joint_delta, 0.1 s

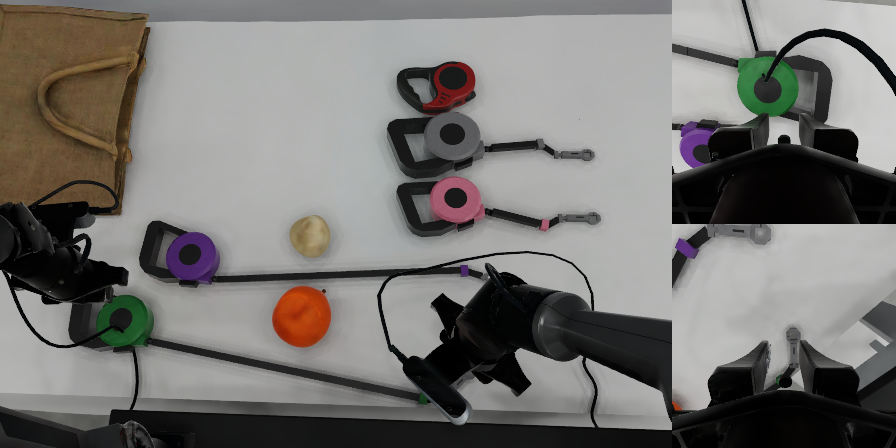R joints 47 105 -44 2 35 -83, 160 -93 63, 0 -2 -100, -73 -69 1, 30. L joints 27 98 -42 2 39 22, 219 420 86, 1 1 -100, -8 100 1, 30. Camera 10 15 864, 38 9 -92, 5 -100 -7

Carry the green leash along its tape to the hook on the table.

R538510513512480521501 L560522481501504564501
